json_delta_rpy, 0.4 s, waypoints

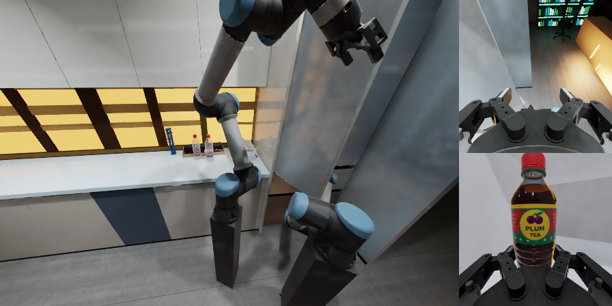R 721 -6 110, 55 83 0, 83 -55 0, 57. L 115 -126 710, 31 -70 -65, -91 -41 0, 85. Camera -460 52 666, 81 32 -49, 37 -93 0

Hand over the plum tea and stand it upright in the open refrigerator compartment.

{"right": {"position": {"x": 0.2, "y": 0.0, "z": -4.1}, "rotation": {"roll": 0.1, "pitch": 0.1, "yaw": -0.1}, "grip": 0.20}, "left": {"rotation": {"roll": -0.1, "pitch": 0.0, "yaw": 0.0}}}
